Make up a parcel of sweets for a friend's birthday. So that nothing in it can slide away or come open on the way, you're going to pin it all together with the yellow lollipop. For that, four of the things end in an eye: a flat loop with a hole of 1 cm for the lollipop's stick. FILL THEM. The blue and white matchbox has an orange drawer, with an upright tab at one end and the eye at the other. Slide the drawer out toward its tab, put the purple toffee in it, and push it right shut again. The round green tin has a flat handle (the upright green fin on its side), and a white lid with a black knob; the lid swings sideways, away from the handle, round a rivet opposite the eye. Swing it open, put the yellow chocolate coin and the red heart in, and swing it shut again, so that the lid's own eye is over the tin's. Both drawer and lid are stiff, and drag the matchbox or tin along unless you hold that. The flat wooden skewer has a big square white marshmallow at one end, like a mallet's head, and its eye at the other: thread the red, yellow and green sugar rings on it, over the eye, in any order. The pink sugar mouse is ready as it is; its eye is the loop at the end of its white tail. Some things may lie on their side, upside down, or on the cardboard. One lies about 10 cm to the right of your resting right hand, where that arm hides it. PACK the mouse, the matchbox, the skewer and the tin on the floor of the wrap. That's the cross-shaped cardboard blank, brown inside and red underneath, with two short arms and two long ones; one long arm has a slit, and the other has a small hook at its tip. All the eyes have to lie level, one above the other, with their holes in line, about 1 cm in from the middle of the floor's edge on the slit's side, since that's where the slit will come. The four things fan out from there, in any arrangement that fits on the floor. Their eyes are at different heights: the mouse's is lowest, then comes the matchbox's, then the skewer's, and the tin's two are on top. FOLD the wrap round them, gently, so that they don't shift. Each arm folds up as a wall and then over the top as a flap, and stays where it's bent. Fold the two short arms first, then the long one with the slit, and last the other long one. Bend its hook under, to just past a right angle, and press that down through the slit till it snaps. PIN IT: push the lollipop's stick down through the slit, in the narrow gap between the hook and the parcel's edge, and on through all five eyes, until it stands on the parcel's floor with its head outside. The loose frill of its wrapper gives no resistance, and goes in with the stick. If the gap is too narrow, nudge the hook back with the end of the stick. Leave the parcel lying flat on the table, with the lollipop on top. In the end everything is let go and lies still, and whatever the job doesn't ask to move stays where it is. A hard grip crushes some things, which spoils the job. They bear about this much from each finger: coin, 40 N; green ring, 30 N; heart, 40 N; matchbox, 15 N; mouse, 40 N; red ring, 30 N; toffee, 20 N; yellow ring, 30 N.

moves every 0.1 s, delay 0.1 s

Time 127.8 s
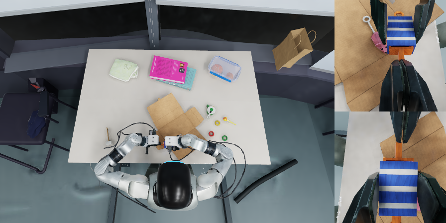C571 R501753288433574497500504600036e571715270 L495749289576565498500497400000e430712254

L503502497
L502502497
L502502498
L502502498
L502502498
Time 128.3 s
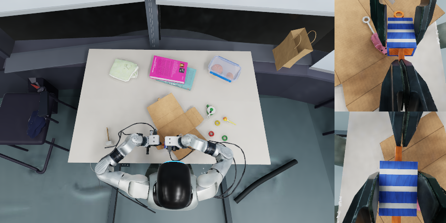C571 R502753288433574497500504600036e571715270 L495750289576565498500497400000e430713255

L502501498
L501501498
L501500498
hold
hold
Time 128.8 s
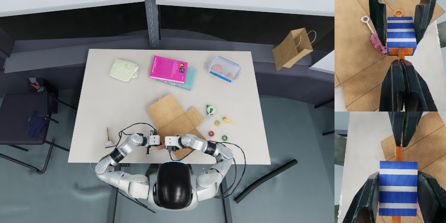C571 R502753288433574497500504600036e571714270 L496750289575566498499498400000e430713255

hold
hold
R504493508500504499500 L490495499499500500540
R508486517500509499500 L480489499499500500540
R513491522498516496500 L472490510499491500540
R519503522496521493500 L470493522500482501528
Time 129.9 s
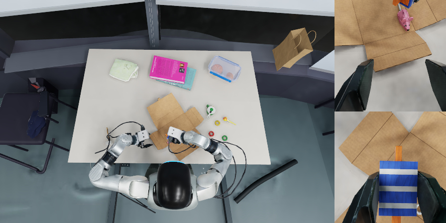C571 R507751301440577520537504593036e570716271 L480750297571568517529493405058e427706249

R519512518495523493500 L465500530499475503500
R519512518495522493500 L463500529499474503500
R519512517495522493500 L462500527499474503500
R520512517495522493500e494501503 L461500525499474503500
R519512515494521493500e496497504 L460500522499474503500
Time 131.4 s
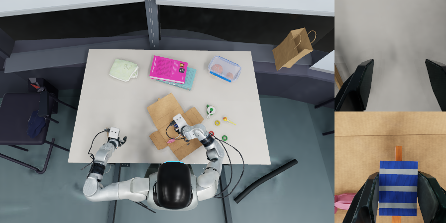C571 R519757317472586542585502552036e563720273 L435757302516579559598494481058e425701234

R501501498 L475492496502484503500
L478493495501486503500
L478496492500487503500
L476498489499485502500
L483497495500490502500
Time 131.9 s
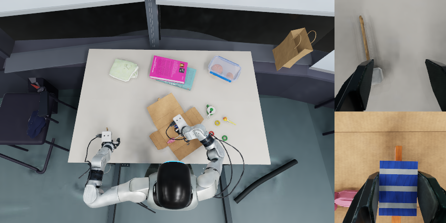C571 R519758316472587541585502553036e563719273 L425756298499579562600497506058e426703228

L485497496499492502500
L485498495499492502500
L485499494499491502500
L486499494500492501500
L487498495499493501500
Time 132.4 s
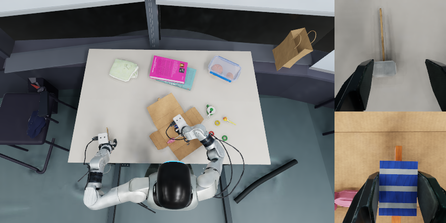C571 R519758316472587541585502553036e563719273 L421756296491579560599498517058e426704226

Re502495502 L487498495499493501500
Re502495502 L487498495499493502500
L489498496500495502500
R498500499 L491498497500496502500
L494498499e501504499
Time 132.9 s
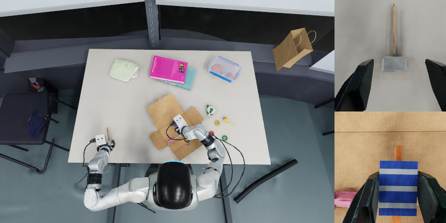C571 R520758316473587541585501553036e564718274 L417756294486580559597498524058e426704224

L495497500
L495498500
L495498499
L496498500
L497499500
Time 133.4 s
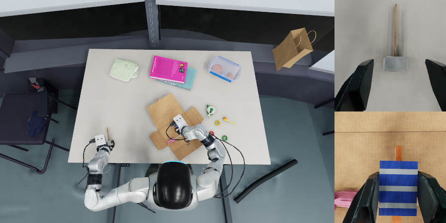C571 R519758316473587541585502553036e564718274 L417756294486580559597498526058e426705224

L498499500
hold
hold
hold
hold
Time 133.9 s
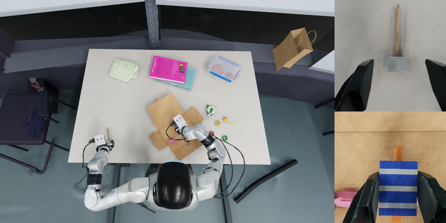C571 R520758316473587541585501553036e564718274 L416756294485580559596499526058e426705224

R496503504 L498509499500502500500
R493506507 L497519498
R493511509 L497527498
R495513508 L497530497499501500500
R496515506 L495521496
R497515504 L492512494
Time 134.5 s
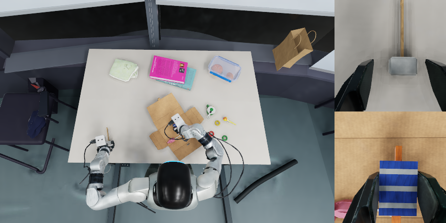C571 R517761318472587541585502553036e561719275 L415763294485579559597499525058e427708225

R499516503 L491501495
R500518501 L492496496
R501513501 L491493498
R500507501 L492492499
R500504500 L491493498
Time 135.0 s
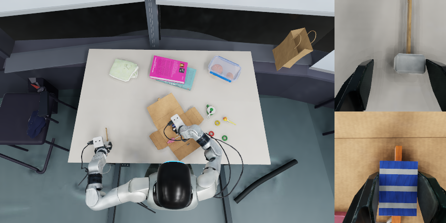C571 R516766319472587541585502553036e560720274 L411763292485580559597500525058e427707225

R500503500 L490494497
R500502500 L489496497
R500502499 L488497497
L488498496
L488499496
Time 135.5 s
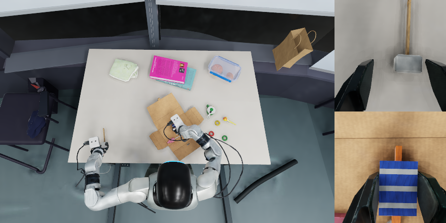C571 R516766320472587541585502553036e560720274 L407761291486580559597499525058e426706225

L488500496
L488500497
L494495498
L500491499499500500500
L504488500499501499500
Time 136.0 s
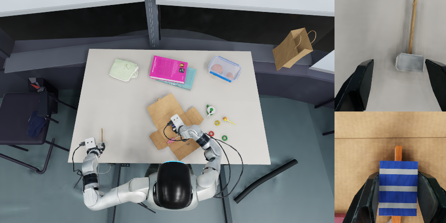C571 R516766320472587541585502553036e560721274 L403760290485580559597500525058e426704225

L508490503499501498500
L510495503498500498500
L511498503
L511498502498500498500
L510497503498500498500
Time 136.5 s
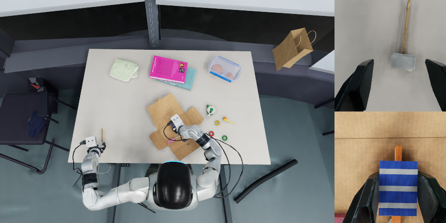C571 R516766320472587541585502553036e560721274 L405757291486581556597501524058e426702226

L509498502
L506499501
L504500501
L502501500
L502501500
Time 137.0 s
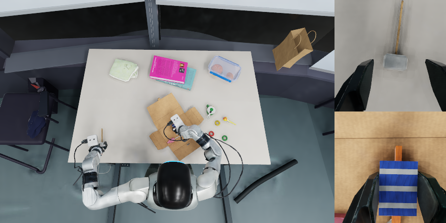C571 R516766320472587541585502553036e560721274 L407756291486582555597500524058e426702226

L502501499
L502501499
hold
hold
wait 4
R500501500499500500514 L498502501494503499500
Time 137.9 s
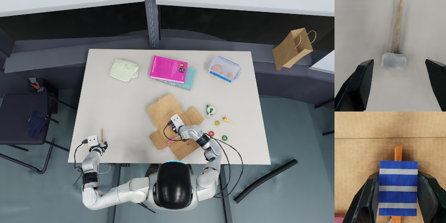C571 R516766320472587542585502553036e560721274 L408756291487582555597500524058e426701227

R500501500500500500509 L497505501489506498500
R500499502500500500505 L494509500485508497500
R499497503 L492514495484507497500
R500490502 L492518493488504498500
R501484501 L492523488491501499500
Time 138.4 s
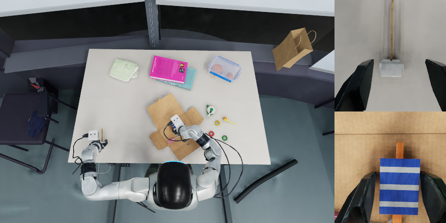C571 R516767319473587540585502553045e560721274 L408757295495589545599498513058e425697236

R501481499 L494523488494500500500
R500486500 L494515491496500502500
R500488498 L495507494497500502500
R502490498 L495501498
R502489497 L495500498
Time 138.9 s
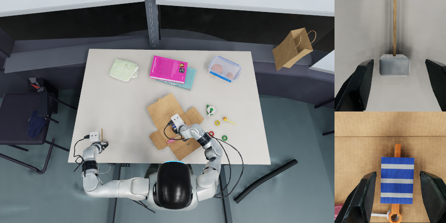C571 R517762318473587540585502553045e561719275 L408764292498592540599497512058e425699239

R502490496 L495500498
R502490496 L496500499
R503491495 L497500499
R502494497 L498500499
R501496498
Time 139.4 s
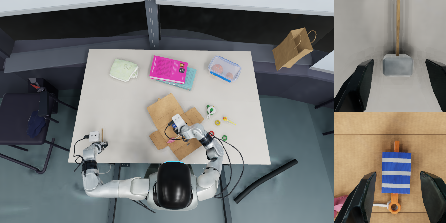C571 R518759317473587541585502553045e562719274 L407764292497592539599498513058e425699239

R500498499
R500498500
R500498500
R500498500
hold
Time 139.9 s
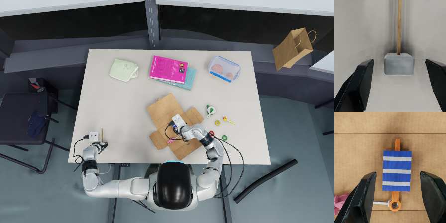C571 R518758316472587540585502553045e562719274 L406764292496592539599498513058e425699239

hold
hold
hold
L500500501500500500466
L500500500500500500466
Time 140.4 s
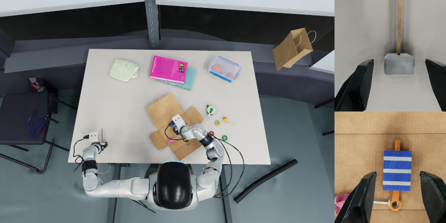C571 R518758316472587540585502553045e562719274 L406764292496592539599499513052e425699239

L500501499500500500478
L500501499500500500491
L501501499500500500491
L501501499500500500491
hold
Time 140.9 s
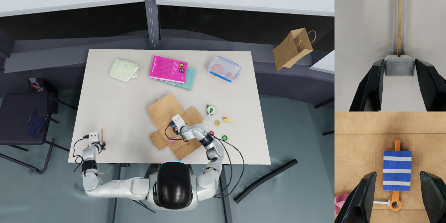C571 R518758316472587540585502553045e563718274 L406764292496592540599499512034e425699239

hold
hold
R511490499502500501509 L501499499499500502490
R522480497504500502509 L501496499499500504490
R522480497504499503505 L501496500499500504490
R523489494503498504500 L502494502500502507490
